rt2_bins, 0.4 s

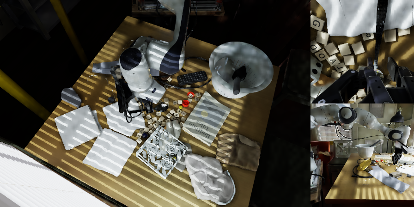R 753 -185 34, -1 15 -99, -99 -17 -1, 29. Camera 1143 -170 834, -45 1 -89, 1 100 0

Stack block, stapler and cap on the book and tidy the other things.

0 128 128 120 128 128 128 168
